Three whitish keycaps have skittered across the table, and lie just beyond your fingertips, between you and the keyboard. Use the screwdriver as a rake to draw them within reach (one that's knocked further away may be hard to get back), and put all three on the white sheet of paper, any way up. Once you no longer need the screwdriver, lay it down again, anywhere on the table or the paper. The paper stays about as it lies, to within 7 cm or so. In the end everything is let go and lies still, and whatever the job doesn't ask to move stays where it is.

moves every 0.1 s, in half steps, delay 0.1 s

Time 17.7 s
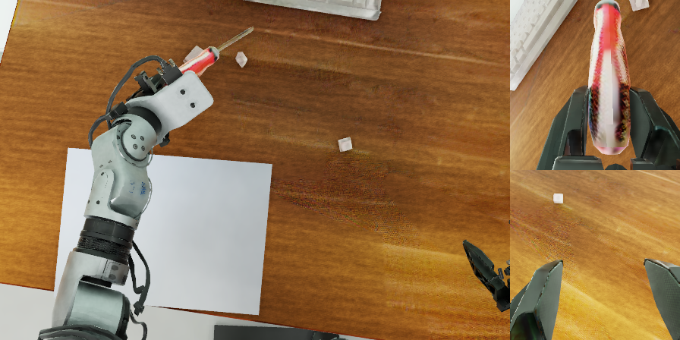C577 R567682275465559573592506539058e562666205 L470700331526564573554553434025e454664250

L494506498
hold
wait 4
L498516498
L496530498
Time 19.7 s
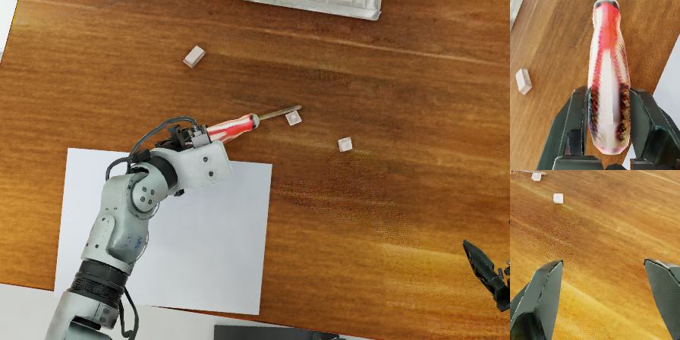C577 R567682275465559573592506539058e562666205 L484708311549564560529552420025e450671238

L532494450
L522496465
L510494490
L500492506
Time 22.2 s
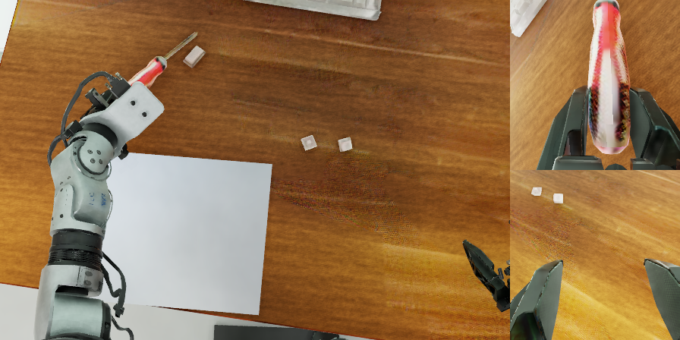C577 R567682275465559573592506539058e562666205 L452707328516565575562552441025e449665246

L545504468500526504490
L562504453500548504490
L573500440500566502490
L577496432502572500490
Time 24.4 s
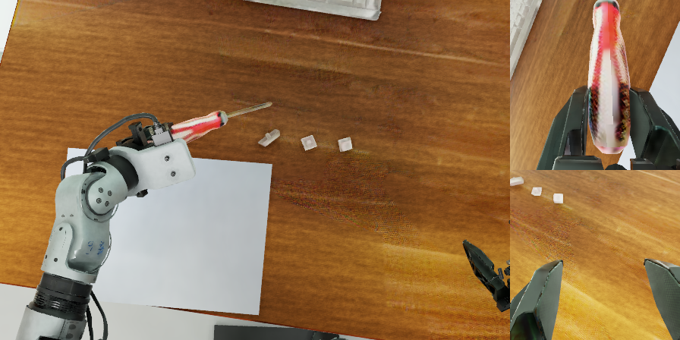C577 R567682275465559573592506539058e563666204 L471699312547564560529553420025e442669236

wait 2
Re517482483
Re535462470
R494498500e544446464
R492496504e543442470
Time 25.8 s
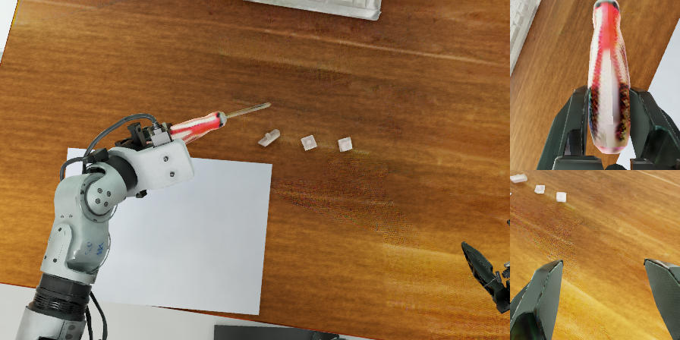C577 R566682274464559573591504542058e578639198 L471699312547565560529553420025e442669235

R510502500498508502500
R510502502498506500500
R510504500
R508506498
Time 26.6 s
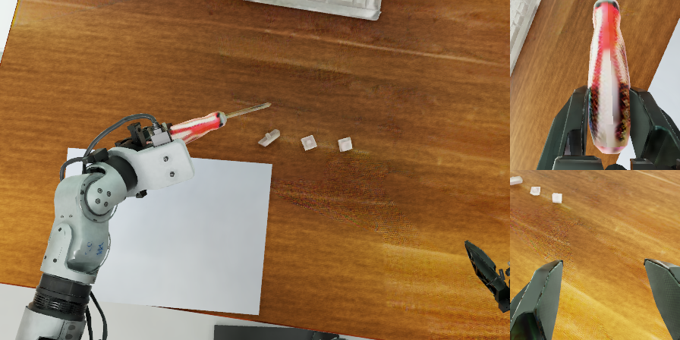C577 R567682274466559573592505539058e581629202 L471699312547565560529553420025e442669235

hold
hold
R490508510496502498479 L504500504496496496490
R479514521494504496479 L506500508494490492490
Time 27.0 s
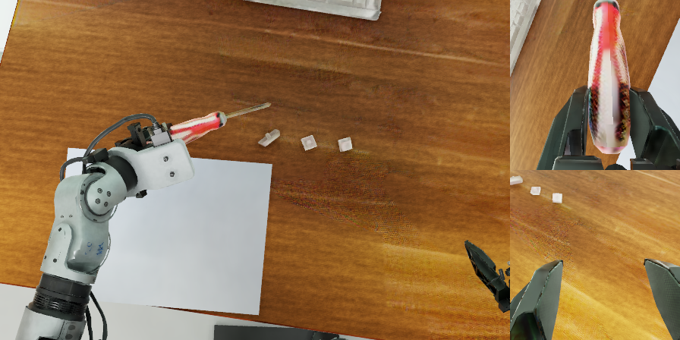C577 R567682275466559574592504539053e581629203 L471699312547565560530552420025e443669236

R450534542484508493488 L511502520481478481490
R431550557474510491500 L515504527473468471490
R415566564465512490500 L515510529464460466490
R414586554457514486500 L513516527462456466490
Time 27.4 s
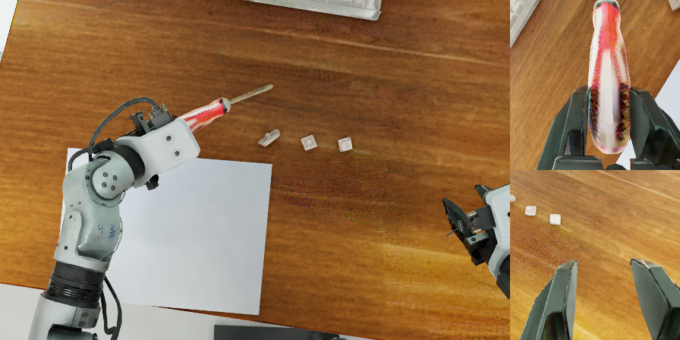C577 R557683288471561574594502535037e581634215 L473700316547566559546538420025e447669240

R418594552453516482500 L513520527460456464490
R425590556455514480500 L513526529460456464490
R433580559459514480500 L509540522469466471490
R439570563463514478500 L507550512477476481490
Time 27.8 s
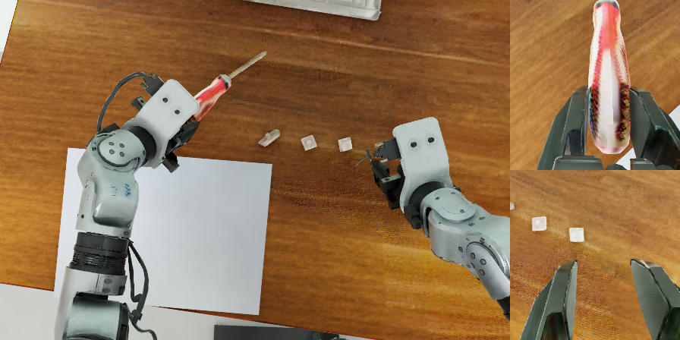C577 R539695302480577560596505526037e570648237 L475704321546569556572508431025e454667247

R460552548473512481500 L504540506490488490490
R482538535483508483500 L506522506
R503518518493504488500 L508506506
R501502512500500492500 L510496506
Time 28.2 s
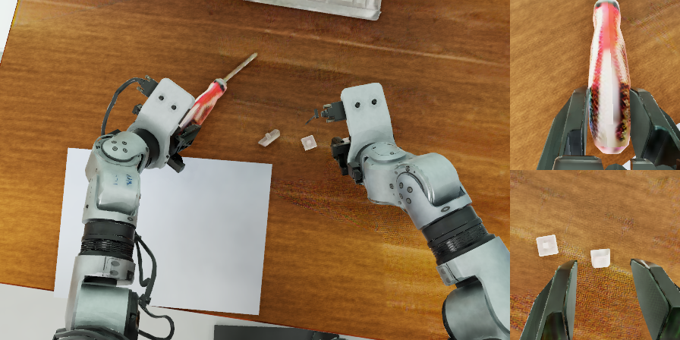C577 R530704309490587547598501519037e555650252 L474711321546571554578498437025e457665250

R500492510 L510492506502504502521
R494488510504496498500 L510492506502504502521
R492488510504496498500 L510494506502504502517
R490486510504494498500 L510496504
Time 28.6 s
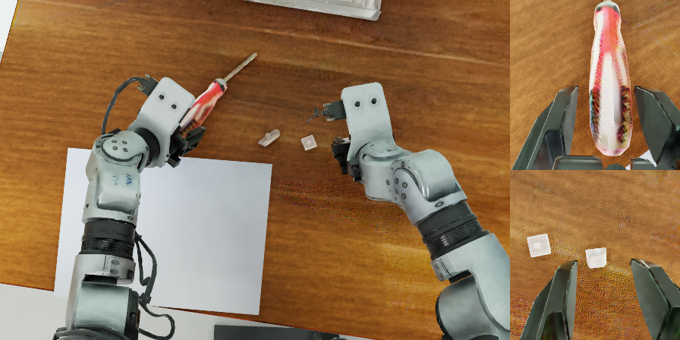C577 R531705309492588546598500517037e554650253 L475711321546570555578498437043e457665250

R494490508 L508498502
R496496502 L504498502
hold
hold
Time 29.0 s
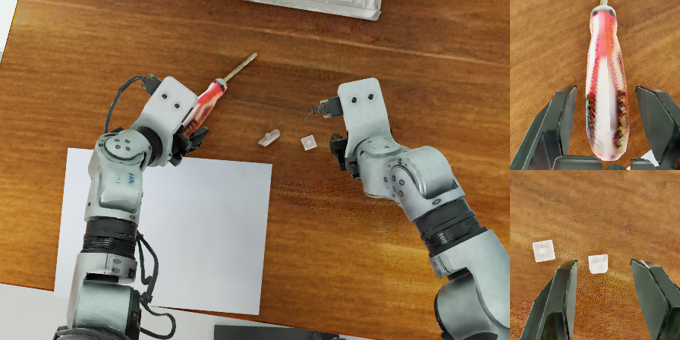C577 R530704310492588547598499519037e553649253 L476710322546570555577499436045e458664250

hold
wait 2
R496504502502494500500 L500486500
R496512502502488500500 L500472500
R496524502502486500500 L487440485
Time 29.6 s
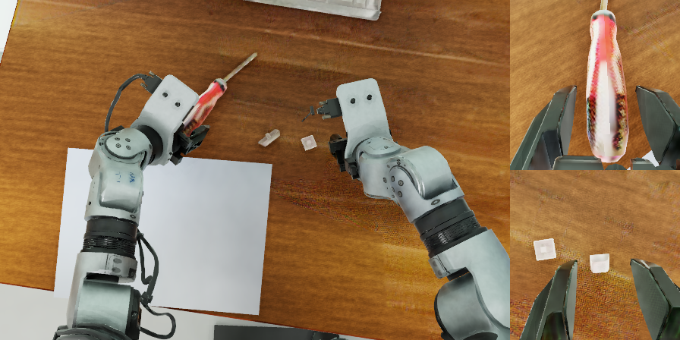C577 R530705310490588547598499522037e553649253 L476709322546570555577499436045e457665250

R500534502502486500500 L472420467496498498500
R502534502500492500500 L472424465
R504532504 L480440467
R506524502500500500495 L487474477
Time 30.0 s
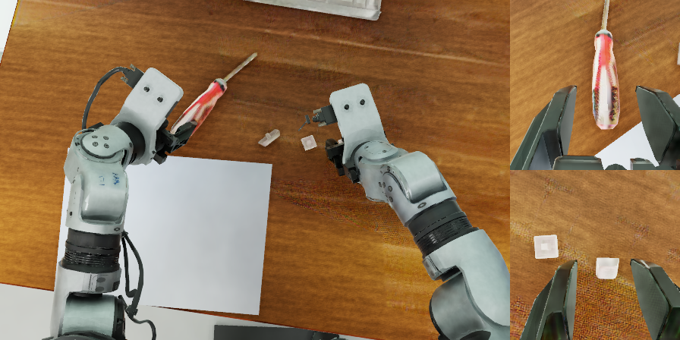C577 R529710310486587546596500529037e552650253 L472696318546570555577499437045e453666248

R508514504502500498495 L491490488
R506508502502502500494 L496502494
R506508500500502498494 L494504496
R504504500500502500494 L496502496
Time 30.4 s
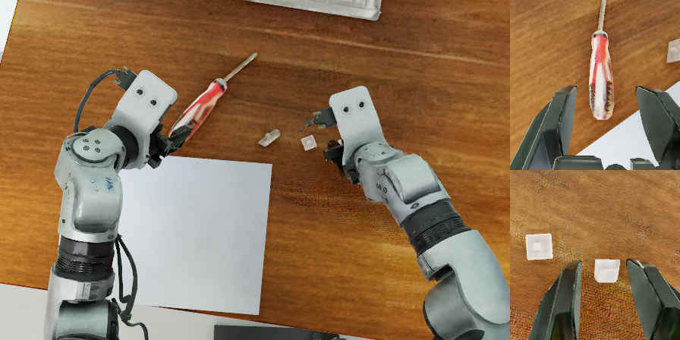C577 R529712310486587547596499530030e550651254 L472694317547569555577498436045e451666247

R504504500500502500494 L494504496
R504502500500500500494 L496504496
R504502500500500500494 L498502498
R504502500500500500494
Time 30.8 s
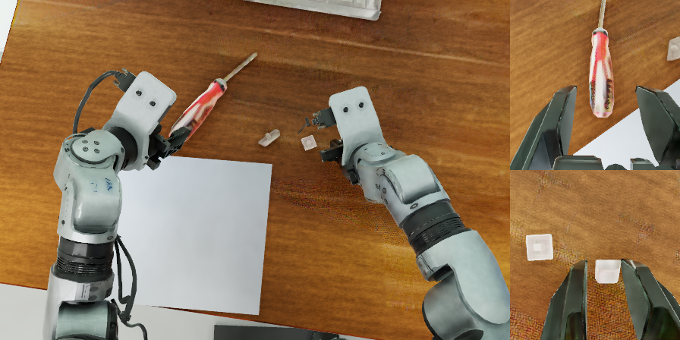C577 R529712310486587547596500530022e550651253 L471694316546570554577498437045e451666247

R506502500500502498494
R504502500500502498494
R502502498500500500494
R502502498498500500495
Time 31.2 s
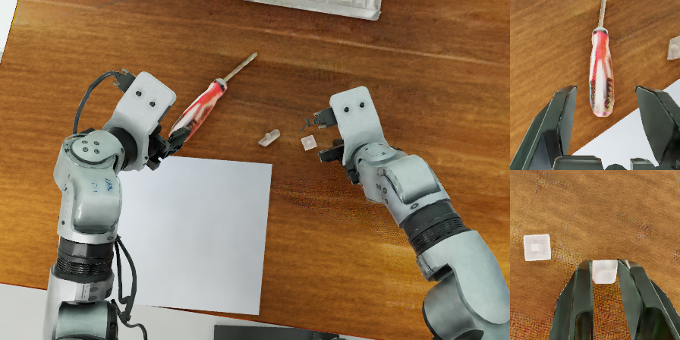C577 R529712311486587547596499529017e550651253 L471694316546570554577498437045e451666247

R500502498498500500495
R500502498498500500507
hold
hold
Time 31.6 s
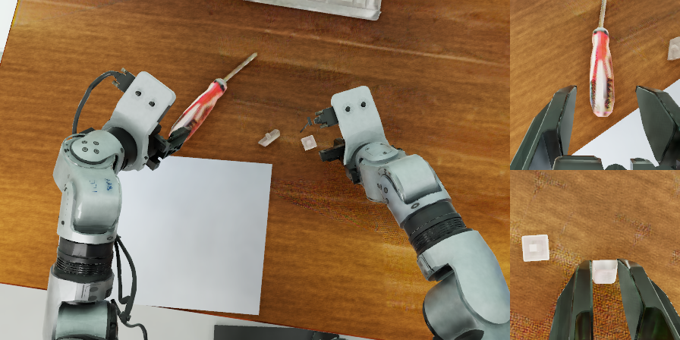C577 R529712311486587547596500529017e550651254 L471694316546570554578498437045e451666247

R498486500
R498472500502500500500
R467454490
R433440481504500504500
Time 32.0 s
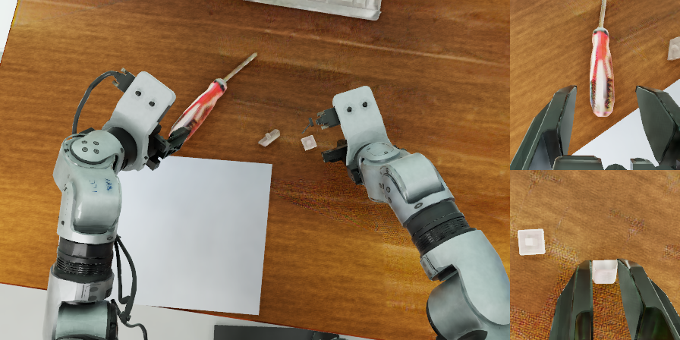C577 R530710310489588547596497529017e551651253 L471694316546570554578498437045e451666247

R398456463
R380472454500500506500
R369484448500500508500
R376484452
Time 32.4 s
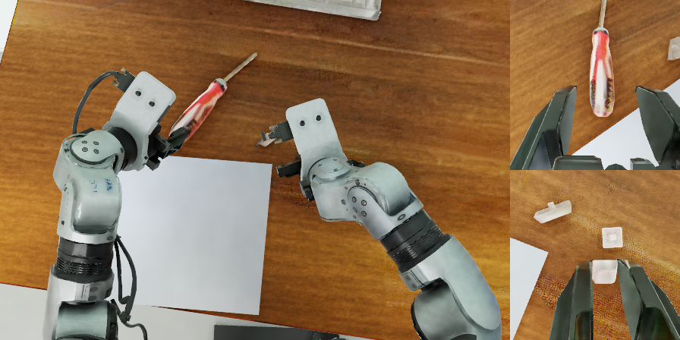C577 R513705303488588547595497530017e547654252 L471694316546570554578498437045e451666247

R384492455
R390500457
R431522473
R467540488
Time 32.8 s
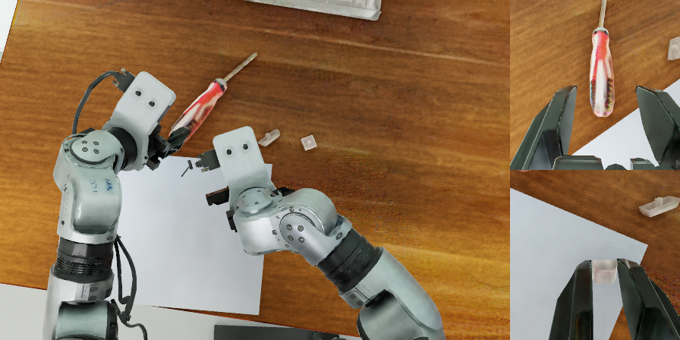C577 R492705294485587547595499531017e535659250 L471694316546570554578498437045e451666247

R494536500
R492524500
R492510500
R492504500
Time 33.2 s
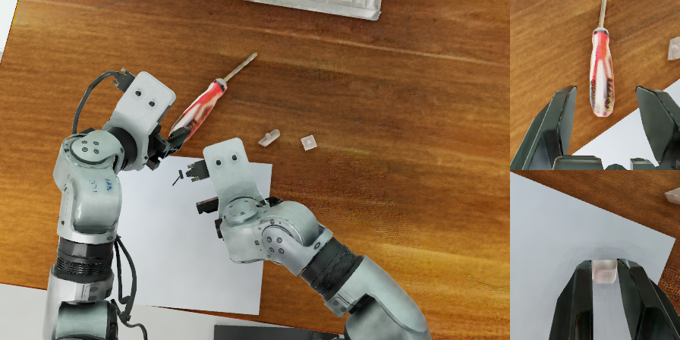C577 R491711293488587547596498529017e532660249 L471694316546570554578498437045e451666247

R492498498502500502516
R492498498502500502516
R490496498502498504509
R490496500
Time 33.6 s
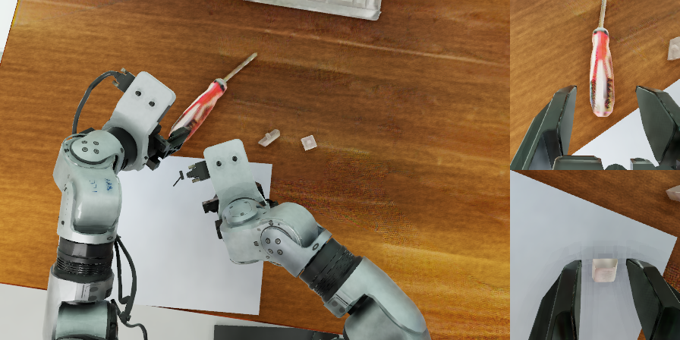C577 R491711293488587547596497529031e532661249 L471694316546570554578498437045e451666247

R492496500
hold
hold
hold
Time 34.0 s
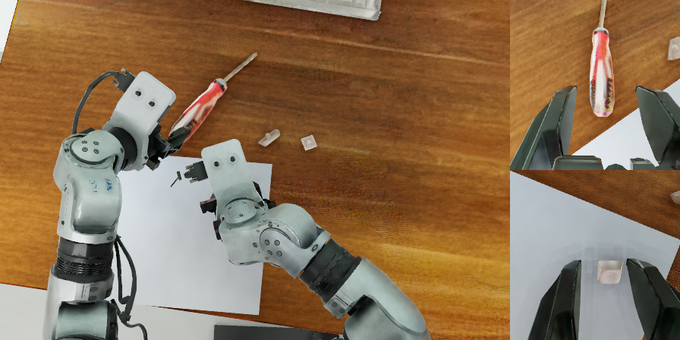C577 R490711293486587548596499530032e532661249 L471694316546570554578498437045e451666247

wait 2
R500488500
R500476500
R516454509
R533440520496498500500
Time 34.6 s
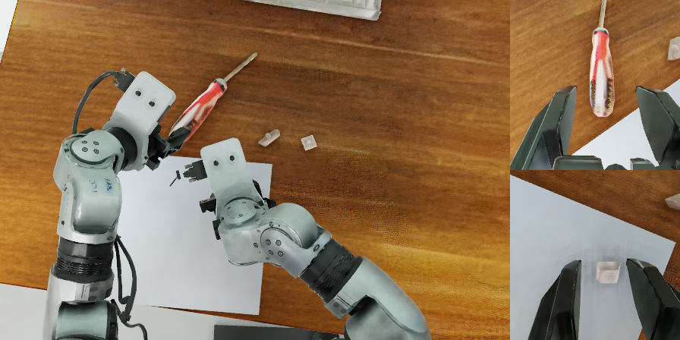C577 R490709294487586549595498530032e533660249 L471694316546570554578498437045e451666247

R566456543496494500500
R587484554494492502500
R599504559494492502500
R599510561496492500500
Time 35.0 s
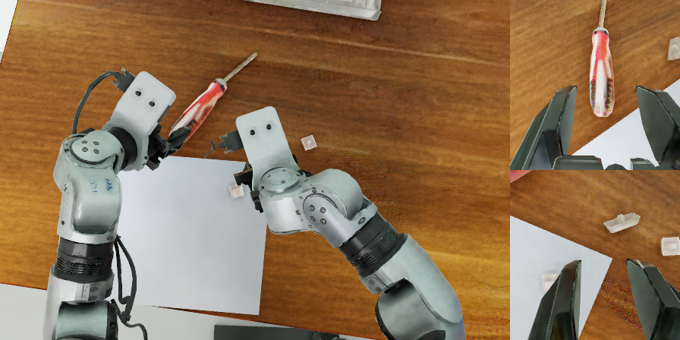C577 R503702302485587548595498532032e541655253 L471694316546570554578498437045e451666247

R578508546496494498500
R558506535
R529504519
R519500511
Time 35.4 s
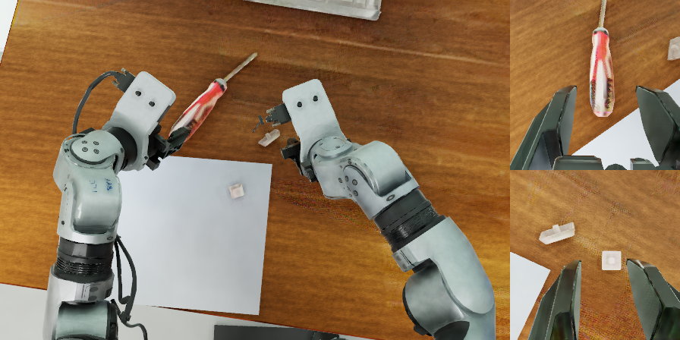C577 R515704309484588545593499536032e546649256 L471694316546570554578498437045e451666247

R508496508
R506494508
R506494508
R506494506
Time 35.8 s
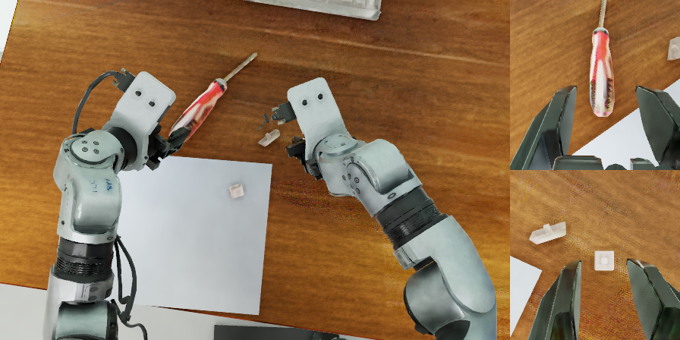C577 R516704310484588545593499536032e546649256 L471694316546570554578498437045e451666247

R504496506
R502496504
hold
hold
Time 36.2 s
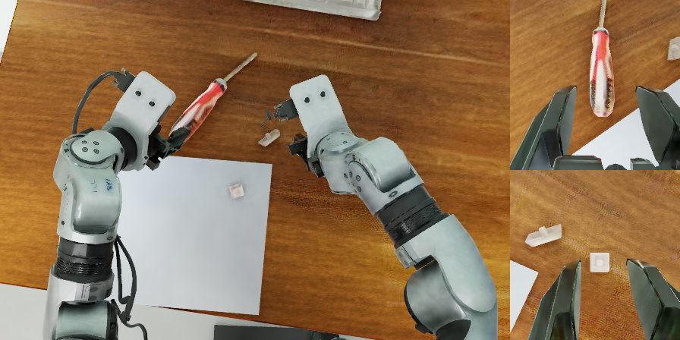C577 R517704310485588545594499535032e546648257 L471694316546570554578498437045e451666247

hold
hold
R498504500500498502505
R498510500500498502505
R500522500
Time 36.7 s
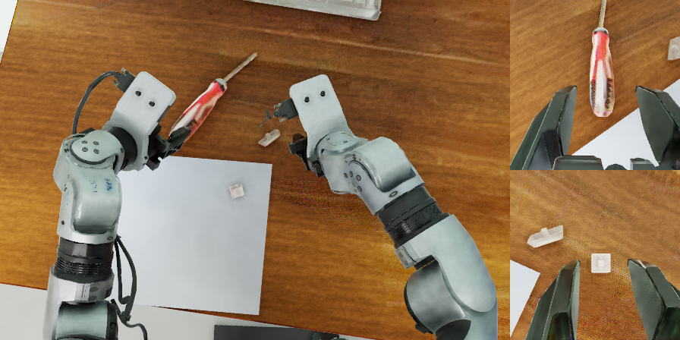C577 R516704311483588545594499535035e545648257 L471694316546570554578498437045e451666247

R502534500
R502542498
R506542500
R506534500500498498495
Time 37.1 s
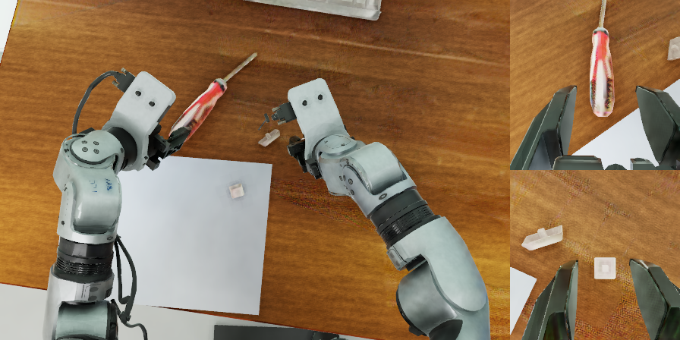C577 R516708311483587545593500536036e544650256 L471694316546570554578498437045e451666247

R506526498500498498495
R504516498500498498494
R502510496500500500494
R502508496498500498494
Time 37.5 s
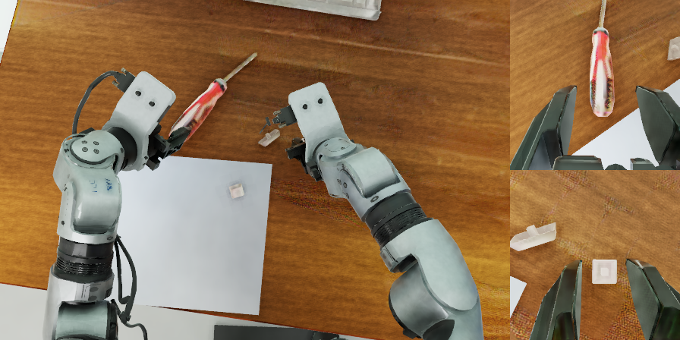C577 R516712311482587546593500536029e542650256 L471694316546570554578498437045e451666247

R502504496500500498494
R502504498500500498494
R502504498500498500494
R500504498498498500494
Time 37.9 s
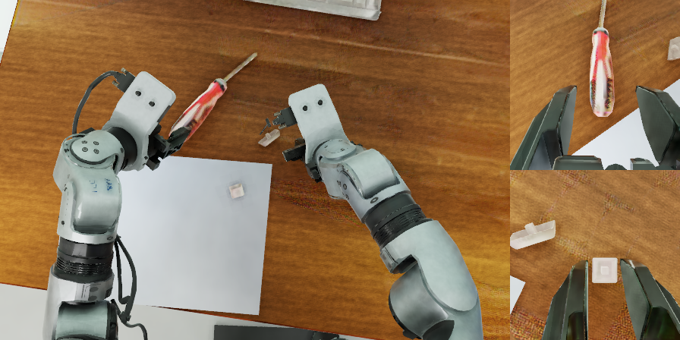C577 R516712311482587546593500536021e542651256 L471694316546570554578498437045e451666247

R502502498500500500494
R504502500500500498494
R500500498500500500494
R500502498498500500495
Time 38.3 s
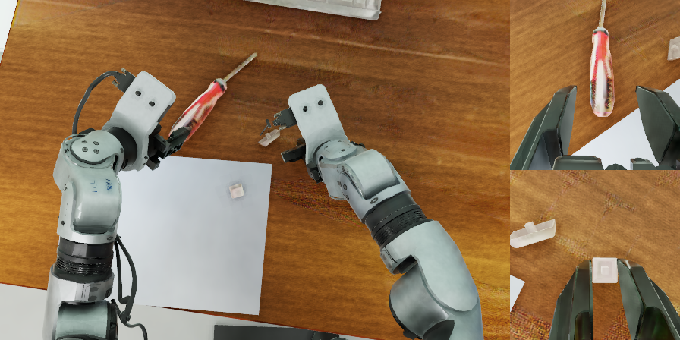C577 R516712311482587546593500536017e542651256 L471694316546570554578498437045e451666247

R500500498500500500507
R500490500
R498476498
R481458479
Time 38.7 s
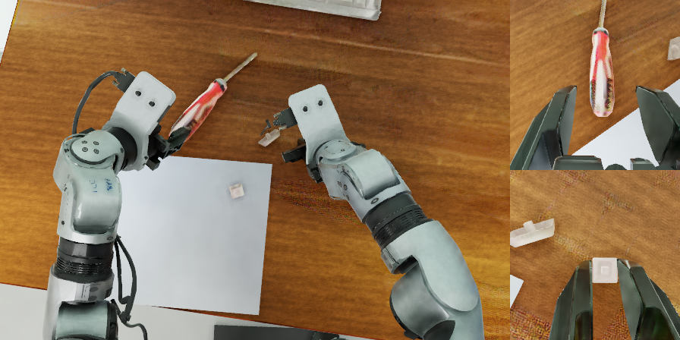C577 R517712311483587546593499536017e543651256 L471694316546570554578498437045e451666247

R458444460
R427458431
R412472416
R405480406
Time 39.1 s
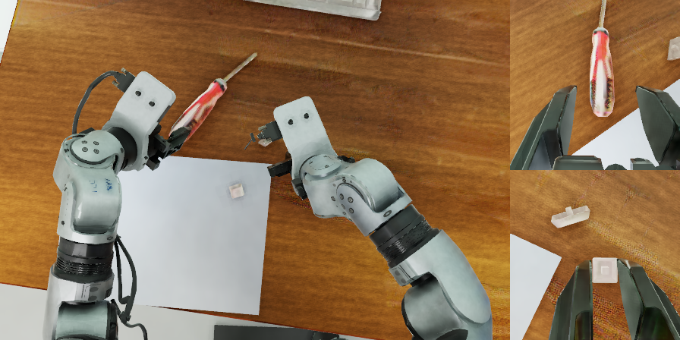C577 R510706302485588545593498536017e545654253 L471694316546570554578498437045e451666247

R408478408
R414488414
R422500422
R450520450
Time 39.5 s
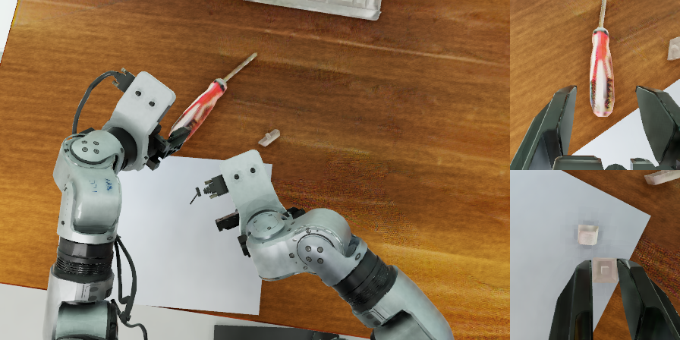C577 R495705286483588545593499537017e540663245 L471694316546570554578498437045e451666247

R473536473
R492534492
R494526494
R492512496
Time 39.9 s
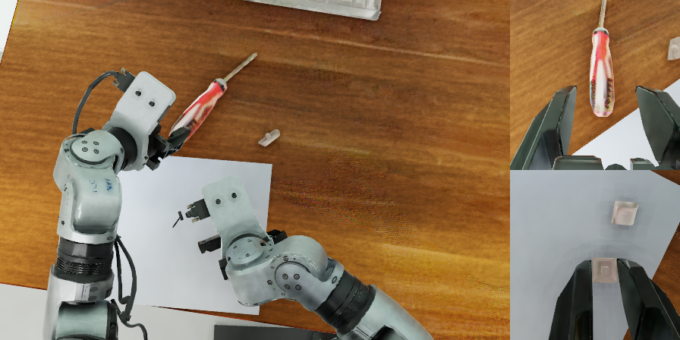C577 R491710282484587546593498536017e537666242 L471694316546570554578498437045e451666247

R494506494
R494502494498500500516
R494500494498500502516
R494500494498500502509
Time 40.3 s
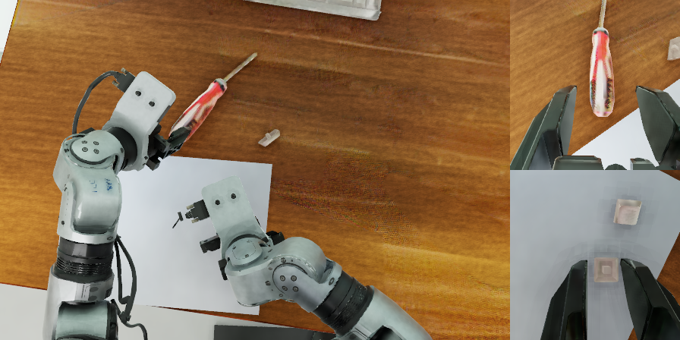C577 R490711282484587546593498536027e537666242 L471694316546570554578498437045e451666247

R494500494
R494498496
R494498496
R496500498
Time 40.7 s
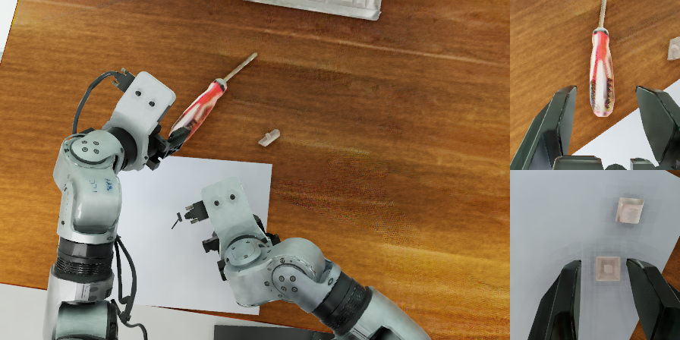C577 R490711281483587546593499536032e536667241 L471694316546570554578498437045e451666247

hold
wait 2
R500488500
R500474500
R507454520504492502519
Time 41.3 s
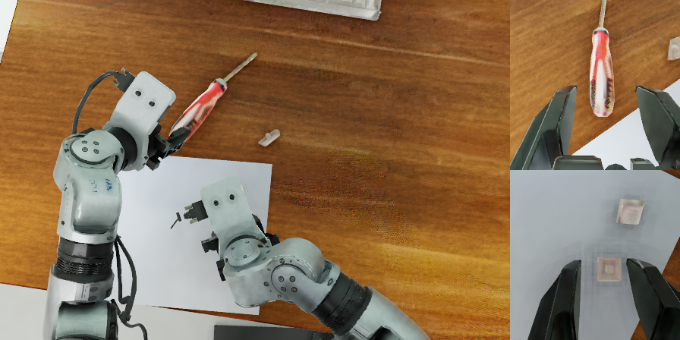C577 R490710281484587546593498536032e537666242 L471694316546570554578498437045e451666247

R514438541508484506519
R532458583517472511510
R539486606523464515500
R550504624529462513500
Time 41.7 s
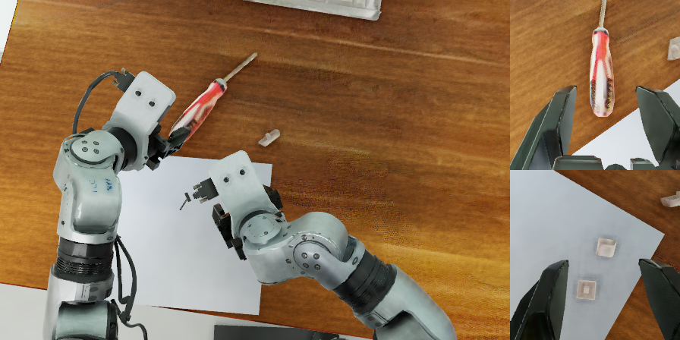C577 R493702291473583549589501546050e541661247 L471694316546570554578498437045e451666247

R546508622527462515500
R539506596523470511500
R533504570516480505500
R524500539510490502500
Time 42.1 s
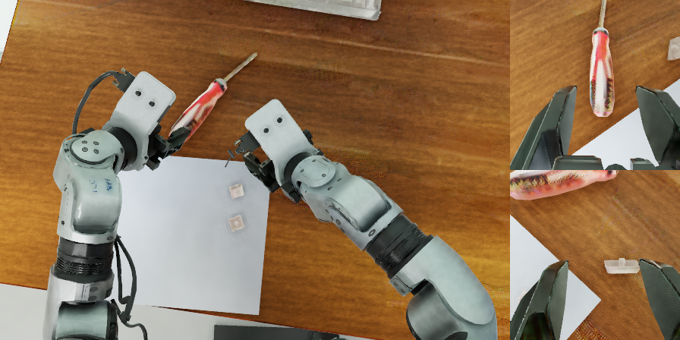C577 R500704309456573553578501563050e547654253 L471694316546570554578498437045e451666247

R517496525506498498500
R509494514
R511494512
R508492510
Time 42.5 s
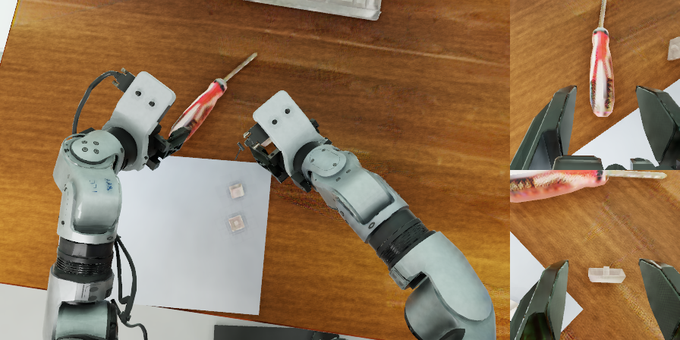C577 R501705312454571553576500565050e546653253 L471694316546570554578498437045e451666247

R508492510
R506494508
R506496506
R504498504
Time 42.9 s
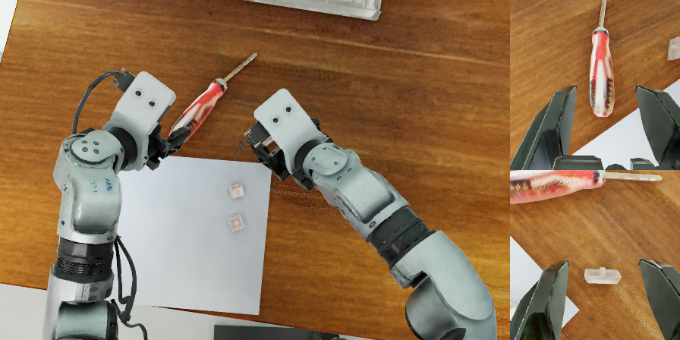C577 R502704312454571553576499565050e546653254 L471694316546570554578498437045e451666247

R502498502
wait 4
R500504500
R500508500
R500522500
R496532498502500502500
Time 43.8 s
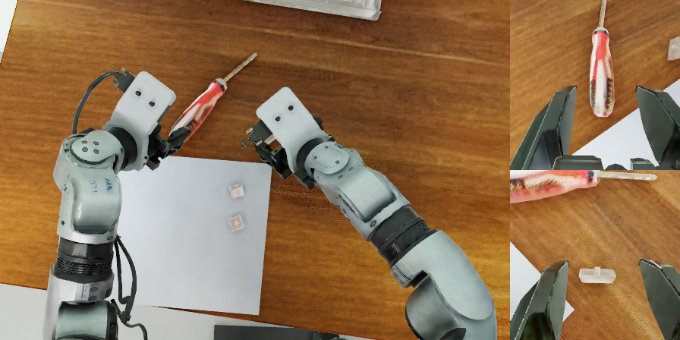C577 R503705313455571554576499565050e546653253 L471694316546570554578498437045e451666247

R498542496
R500542498500502502500
R502532498500502500495
R502526498500500500495
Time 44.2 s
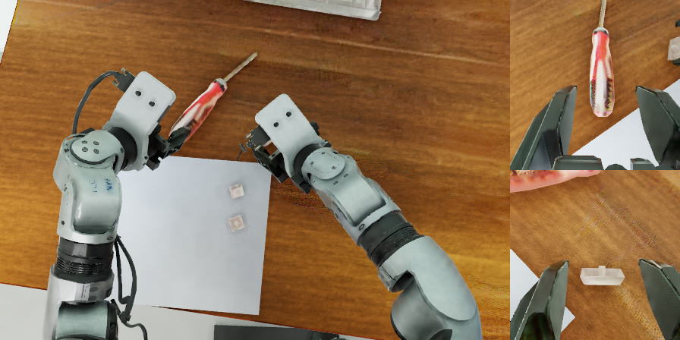C577 R502710313455570555577500564049e543655253 L471694316546570554578498437045e451666247

R502516496500498498494
R500512494500498498494
R498506494500498500494
R498504496500498500494
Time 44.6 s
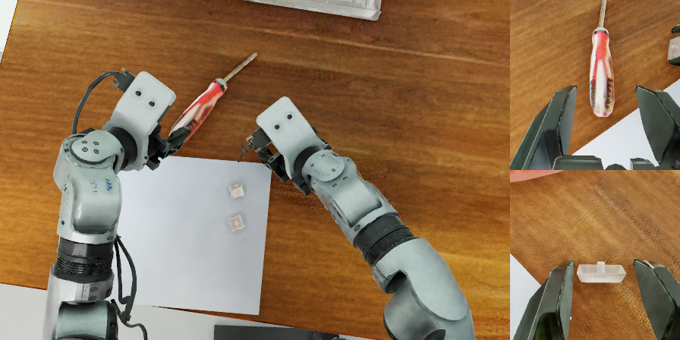C577 R502712313455570555577499564040e541656253 L471694316546570554578498437045e451666247

R498504496500498500494
R498504496500498500494
R498504496500500500494
R500504496498500500494
